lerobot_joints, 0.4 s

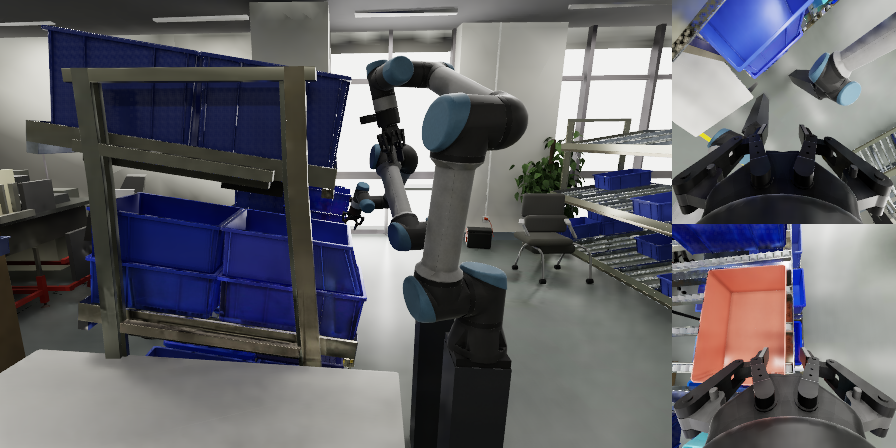R joints -252 -46 89 -159 -82 19, 398 -993 195, 27 -37 -89, -96 -7 -26, 50. L joints -249 -98 76 -63 -103 -34, 209 -25 653, -23 0 -97, -55 -82 14, 50. Camera 304 1259 718, 8 -97 -22, -100 -8 0
{"right_j1.pos": -252.4, "right_j2.pos": -46.0, "right_j3.pos": 88.6, "right_j4.pos": -158.6, "right_j5.pos": -82.1, "right_j6.pos": 18.6, "right_grip.pos": 59, "left_j1.pos": -249.0, "left_j2.pos": -98.5, "left_j3.pos": 75.8, "left_j4.pos": -62.5, "left_j5.pos": -102.7, "left_j6.pos": -33.8, "left_grip.pos": 59}

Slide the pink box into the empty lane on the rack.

{"right_j1.pos": -252.5, "right_j2.pos": -46.4, "right_j3.pos": 88.5, "right_j4.pos": -158.3, "right_j5.pos": -82.0, "right_j6.pos": 18.5, "right_grip.pos": 59, "left_j1.pos": -249.0, "left_j2.pos": -98.5, "left_j3.pos": 75.8, "left_j4.pos": -62.5, "left_j5.pos": -102.7, "left_j6.pos": -33.8, "left_grip.pos": 59}
